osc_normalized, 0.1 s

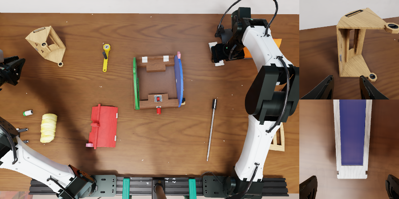R 501 -266 39, 16 3 -99, 17 -99 0, 72. L 437 523 127, 87 -37 -33, -37 -93 7, 28. Camera 63 34 786, 32 0 -95, 1 -100 0

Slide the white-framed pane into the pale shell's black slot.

[0.000, 0.000, 0.000, 0.000, 0.000, 0.000, -0.59, 0.011, 0.006, -0.048, -0.006, 0.001, 0.001, 0.41]
